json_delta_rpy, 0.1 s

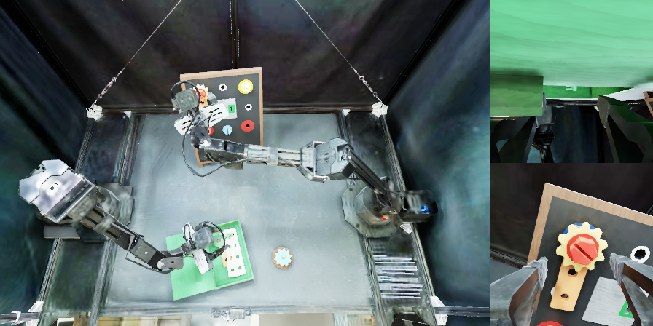R 265 108 288, 95 17 -25, 24 -93 28, 58. L -105 52 46, 37 -74 -57, 90 44 1, 48. Camera -286 -20 962, 44 -1 -90, -1 -100 0

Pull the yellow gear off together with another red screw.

{"right": {"position": {"x": 0.0, "y": 0.0, "z": 0.9}, "grip": 1.00}, "left": {"position": {"x": 1.8, "y": -0.1, "z": 10.2}, "rotation": {"roll": 0.3, "pitch": -0.2, "yaw": 0.0}, "grip": 0.81}}
